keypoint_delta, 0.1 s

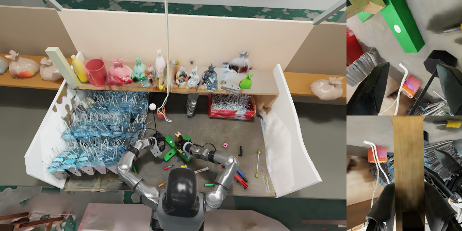R 29 1000 485, -60 50 63, -73 0 -69, 26. L -74 1040 510, 47 74 49, -81 58 -10, 57. Camera 1120, 0 83 56, 100 -1 0

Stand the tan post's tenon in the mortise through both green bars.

R499504500482498483520498519 L500500500496503500504497500
